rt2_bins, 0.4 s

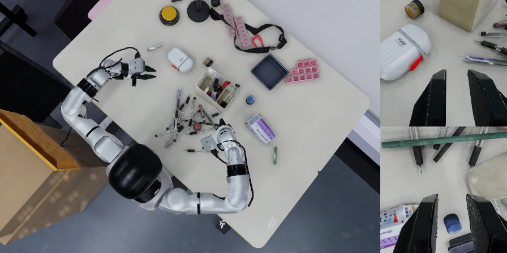R 305 -107 118, 23 19 -95, 29 92 25, 22. L 300 226 133, 55 -66 -51, -77 -64 1, 17. Camera 138 -98 1328, 8 8 -99, 63 -77 -1

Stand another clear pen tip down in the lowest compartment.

0 96 117 114 112 164 83 182 128 128 128 128 128 128 203
